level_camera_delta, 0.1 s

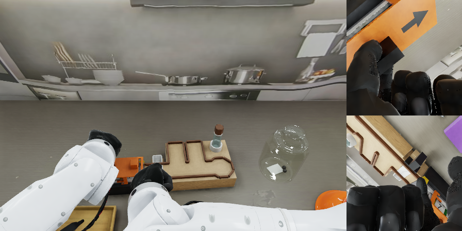R -41 571 320, 8 100 2, 9 1 -100, 42, tips -27 -126 178, -28 -185 179, -13 -137 112, 2 -131 102, 13 -132 90. L -172 585 429, 1 100 1, -13 -1 99, 12, tips 7 135 181, 3 165 177, 2 139 117, 13 138 107, 27 128 86. Camera 682, 1 68 73, 100 -1 0

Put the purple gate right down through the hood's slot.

R481529487499499499498t500500500i500500500 L500500500500500500488t500500500i500500500
